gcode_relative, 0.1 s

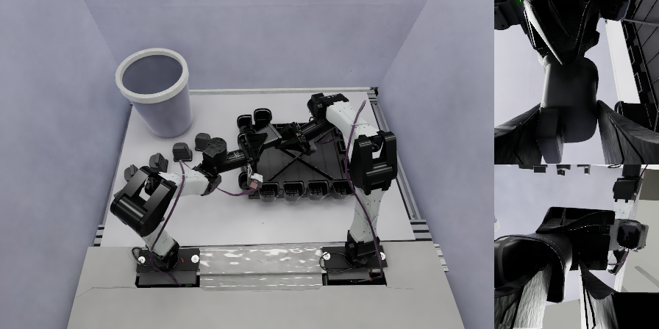R 330 -57 212, -25 85 -47, -96 -29 -2, 28. L 337 -17 214, 33 -94 -6, -4 5 -100, 49. Camera -169 45 960, 49 0 -87, -2 -100 -1

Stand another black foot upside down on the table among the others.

T1 G91 G1 X-0.6 Y-0.7 Z0.0 A0.0 B0.0 C0.0 S30.5
T2 G91 G1 X-1.7 Y3.2 Z-1.4 A0.2 B0.5 C0.1 S5.9
